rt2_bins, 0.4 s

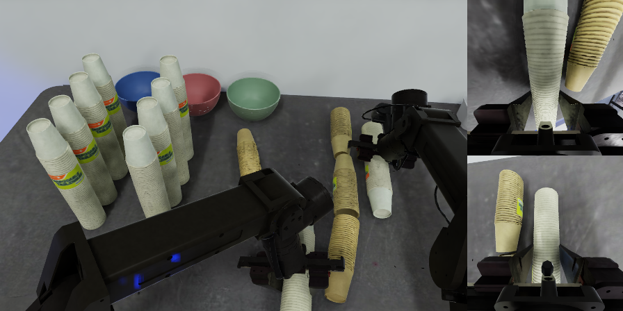R 633 -338 30, 50 -2 -86, -11 -99 -4, 47. L 300 -137 29, -16 -31 -94, -10 -94 33, 46. Camera 72 -47 607, 68 7 -73, 10 -100 0

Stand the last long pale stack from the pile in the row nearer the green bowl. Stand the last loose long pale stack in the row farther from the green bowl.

0 117 129 163 127 128 128 150 121 129 162 128 128 128 152
